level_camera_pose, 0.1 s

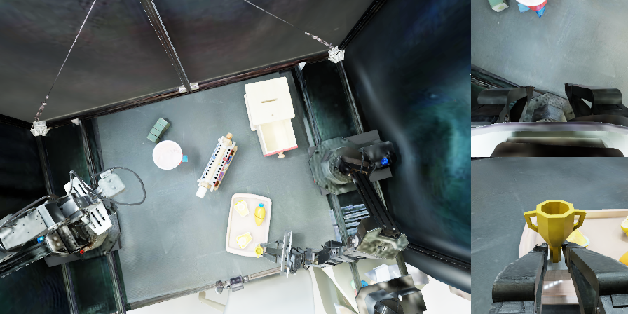R 89 950 -238, -98 18 12, 12 2 99, 10. L -359 749 -57, 8 99 7, 61 0 -79, 39. Camera 1002, 0 100 9, 100 0 0
R522738190402518512512502599010 L410687236508599507561500421039

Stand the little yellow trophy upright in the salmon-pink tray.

R522739191402518512513501599000 L410687236508599507561500421040
